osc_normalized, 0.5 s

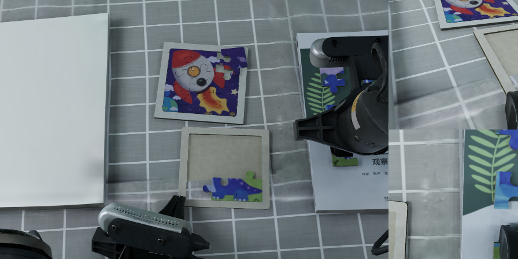R 292 -144 29, 27 2 -96, 5 -100 -1, 7. L 210 50 14, 88 -23 -42, -26 -97 -1, 0. Camera -25 19 711, 43 2 -90, 1 -100 -2

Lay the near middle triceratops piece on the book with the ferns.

[0.003, 0.084, 0.136, 0.050, -0.089, 0.311, 0.30, 0.000, 0.000, 0.000, 0.000, 0.000, 0.000, 1.00]
